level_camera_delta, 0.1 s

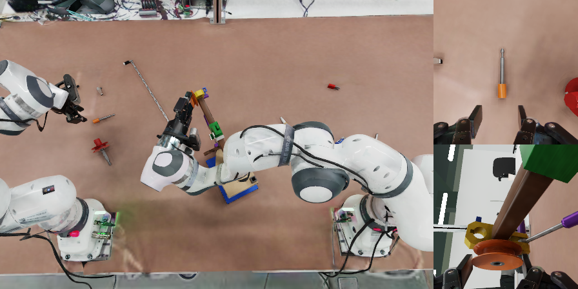R -104 836 481, 32 6 94, 5 100 -8, 64. L -564 952 478, 19 98 9, 42 0 -91, 46. Camera 1042, -1 94 34, 100 1 0

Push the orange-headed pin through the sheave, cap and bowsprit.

R500497499500499500459 L500500500500500500499
